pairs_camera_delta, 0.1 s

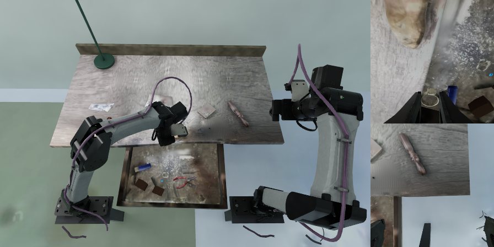R 347 -39 684, 0 3 100, 100 0 0, 90. L -90 75 893, -4 44 90, 31 86 -40, 17. Camera 877, 2 -47 -88

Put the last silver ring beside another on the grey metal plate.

R: position x=+0 y=+0 z=+0 rotation rx=+0.0 ry=+0.0 rz=+0.0 | L: position x=-16 y=-31 z=-3 rotation rx=+1.1 ry=-2.8 rz=-7.5 grip=-5
